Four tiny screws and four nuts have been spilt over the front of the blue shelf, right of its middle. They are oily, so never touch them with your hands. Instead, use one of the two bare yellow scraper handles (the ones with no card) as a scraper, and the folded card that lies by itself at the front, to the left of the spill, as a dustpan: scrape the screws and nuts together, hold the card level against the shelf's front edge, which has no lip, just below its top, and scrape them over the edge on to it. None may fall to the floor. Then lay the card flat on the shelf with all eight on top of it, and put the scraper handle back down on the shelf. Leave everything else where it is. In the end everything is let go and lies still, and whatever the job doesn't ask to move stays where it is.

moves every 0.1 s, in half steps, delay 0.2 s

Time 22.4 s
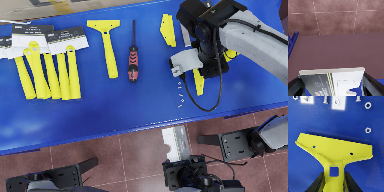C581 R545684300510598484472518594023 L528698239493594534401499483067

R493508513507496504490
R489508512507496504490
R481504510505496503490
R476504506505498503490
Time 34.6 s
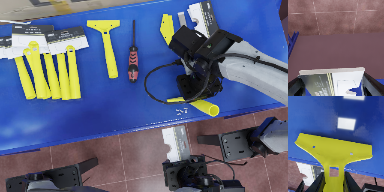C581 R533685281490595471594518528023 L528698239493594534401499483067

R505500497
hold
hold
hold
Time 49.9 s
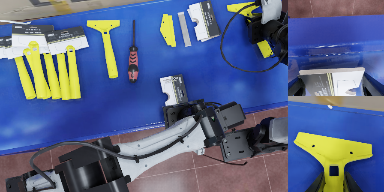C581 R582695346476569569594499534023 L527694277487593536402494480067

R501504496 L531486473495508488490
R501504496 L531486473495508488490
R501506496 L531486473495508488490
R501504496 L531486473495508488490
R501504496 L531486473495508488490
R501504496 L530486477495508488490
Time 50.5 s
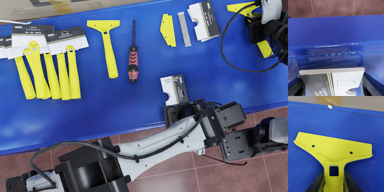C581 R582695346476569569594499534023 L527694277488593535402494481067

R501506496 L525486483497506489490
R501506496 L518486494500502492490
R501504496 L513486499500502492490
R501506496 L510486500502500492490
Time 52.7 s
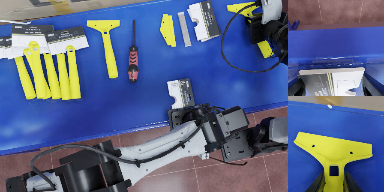C581 R582695346476569569594499535023 L531695274494594534401500484067

R500504498 L495516495
R500504498 L495516495
R500504498 L495516495
R499504498 L495516495
R500504498 L495514495
R500504498 L500500500500500500490
R499504498
R500504498
R500504498
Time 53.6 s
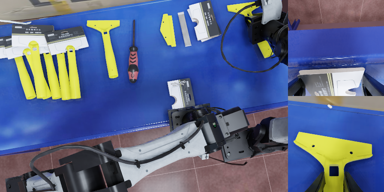C581 R582695346476569569594499535023 L531695274494593535401500484067

R500504498498500500534 L500500500500500500532
R500504498498500500534 L500500500500500500532
R500502498498500500528 L500500500500500500527
hold
hold
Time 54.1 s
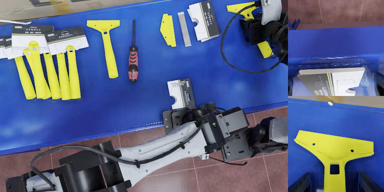C581 R582695346475569568594500535055 L531695274494593535401500484097

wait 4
R502484500 L500486498
R503470497 L501472496
R504432493 L502436490
R506400493 L503402486
R507372504511498498500 L506374483
R506364508515498497500 L500362482
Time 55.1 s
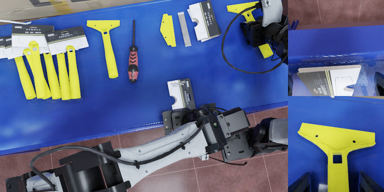C581 R582694342476573564594502534056 L531693273493593535401499485097

R501400502511496498500 L492380482
R498430500506496499500 L483406484
R497458503506496501500 L479442487
R497462512510496500500 L480464491
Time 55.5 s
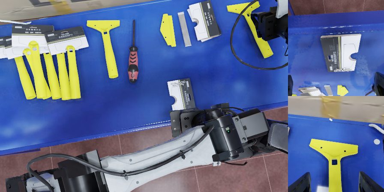C581 R583678341477572565595500533056 L535675271497593535401502486097

R497458520515496499500 L487472495
R498454526519494498500 L495474497
R499450529521494499500 L498474500
R499450531521494497500 L500474500501496494500
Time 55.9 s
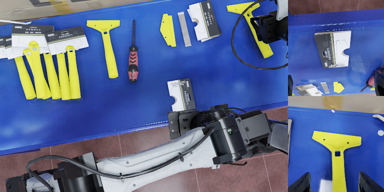C581 R583679339477575562595503532056 L533674270493594534401498486097

R499448531521494499500 L500474500501496494500
R496448532521494499500 L500474500501498494500
R496448532523496499500 L500474500
R496450532523496499500 L500474500
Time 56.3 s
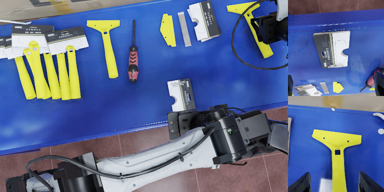C581 R584679339477576561595503532056 L532674270493594534401498485097

R496452532523496499500 L500474500
R496452532523496499500 L500474500
R496450532523496499500 L500474500
R496450532523496499500 L500478500
R496452532523496499500 L502486500
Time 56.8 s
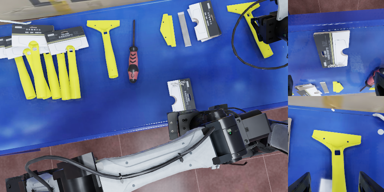C581 R584679339477576561595503532056 L532673270493594534401498485097

R496452532523496499500 L500494500
R496450532523496499500
R496450532523496499500
R496452532523496499500
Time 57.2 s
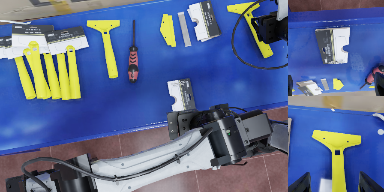C581 R584679339477576561595503532056 L532671270495594535401500485097

R496450532523496499500
R496452532523496499500
R496452532523496499500
R496452532523496499500
R496452532523496499500
R496452532523496499500
R497454530521496499500
R496462524516496500500
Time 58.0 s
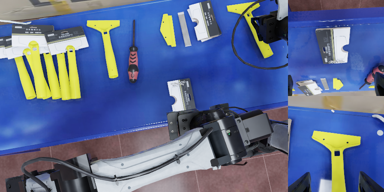C581 R584678339477575562595502533056 L532670270495594535401500485097

R496474516510496500500
R496486507506496499500
R496490507
R497490505
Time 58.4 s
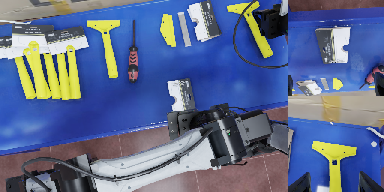C581 R584674342477571567594500533056 L532670270495594535401500485097

R497490505
R497490505
R497490505
R497490505
R499492506
R499494506
R499496504
hold
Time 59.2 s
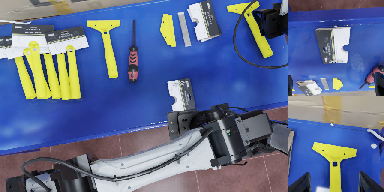C581 R583673342476570568594499534056 L532670270495594535401500485097

hold
hold
hold
hold
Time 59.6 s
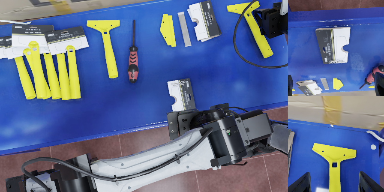C581 R583673342476569568594499534056 L532670270495594535401500485097

done
